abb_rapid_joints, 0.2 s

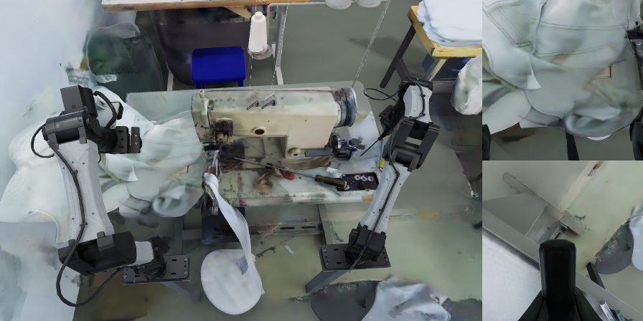R joints -27 144 131 -74 2 25, 444 -544 43, 5 -6 -100, -79 -61 0, 17. L joints 13 77 98 -84 7 12, 274 351 307, 46 -2 -89, -2 -100 1, 98. Camera -191 34 963, 51 -1 -86, -6 -100 -2
T_ROB_R: MoveAbsJ [-27.1,143.6,131.5,-73.9,1.8,25.2], vmax, fine, tool0;
T_ROB_R: g_MoveTo 16.8;
T_ROB_L: MoveAbsJ [12.6,77.0,97.9,-84.1,6.7,11.7], vmax, fine, tool0;
T_ROB_L: g_MoveTo 98.2;

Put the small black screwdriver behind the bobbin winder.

T_ROB_R: MoveAbsJ [-27.0,143.7,131.7,-74.0,1.8,25.4], vmax, fine, tool0;
T_ROB_R: g_MoveTo 0.0;
